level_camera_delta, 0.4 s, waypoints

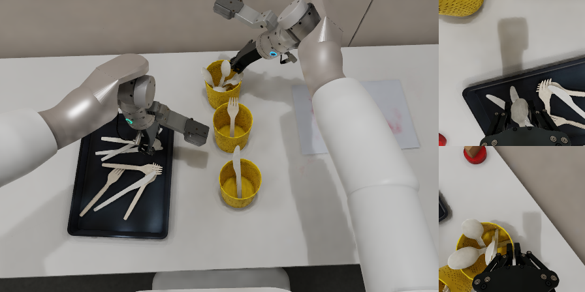R 31 747 522, -47 84 26, 50 2 86, 4. L -159 802 331, 0 100 -1, -21 -1 -98, 28. Camera 852, 0 93 38, 100 0 0

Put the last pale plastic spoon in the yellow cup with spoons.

R500500500501500501496 L503482502500500499472
